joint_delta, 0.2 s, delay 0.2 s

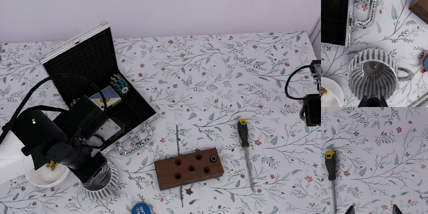R joints 3 89 77 -59 0 3, 344 -378 175, 33 0 -94, 1 -100 0, 44. L joints -45 99 82 -63 1 0, 253 148 136, 13 -14 -98, -70 -71 1, 14. Camera 17 -18 811, 50 1 -87, -3 -100 -2

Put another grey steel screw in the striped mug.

R500500500500500500501 L499495481516495499499
